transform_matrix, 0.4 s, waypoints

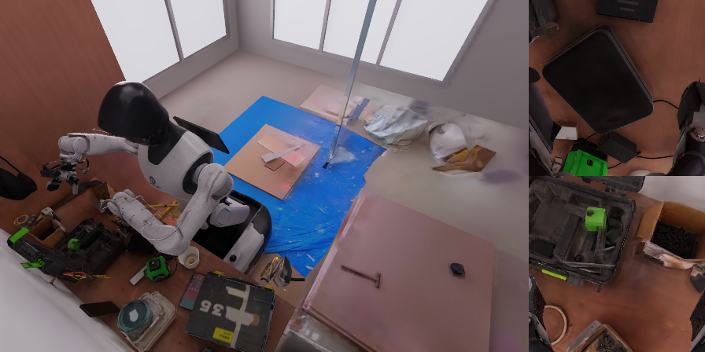R 357 -445 281, 77 31 -57, 39 -92 3, 120. L 266 -137 116, 5 -21 -98, -100 2 -6, 99. Camera 473 769 1278, -55 -34 -76, -53 85 0
right matrix: 0.513 0.389 0.765 0.357 0.241 -0.921 0.306 -0.445 0.824 0.027 -0.566 0.281; gripper: 0.120
left matrix: -0.034 -0.998 0.052 0.266 -0.977 0.022 -0.212 -0.137 0.210 -0.058 -0.976 0.116; gripper: 0.099

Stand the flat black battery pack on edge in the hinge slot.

left matrix: -0.184 -0.983 -0.021 0.243 -0.973 0.185 -0.141 -0.185 0.143 -0.005 -0.990 0.096
